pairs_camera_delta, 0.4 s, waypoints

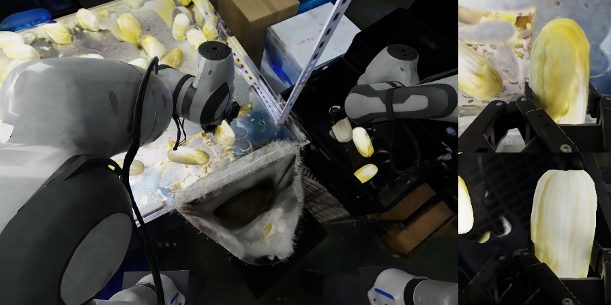R 416 -113 882, 0 38 92, -99 11 -5, 56. L -30 -84 809, 0 38 92, 86 -48 20, 55. Camera 830, 0 -38 -92

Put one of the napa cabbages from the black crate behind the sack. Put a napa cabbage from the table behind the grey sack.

R: position x=-30 y=+29 z=-45 rotation rx=+0.0 ry=-0.8 rz=-2.0 grip=-40 | L: position x=-2 y=+22 z=+32 rotation rx=+0.0 ry=+1.7 rz=+4.2 grip=-40
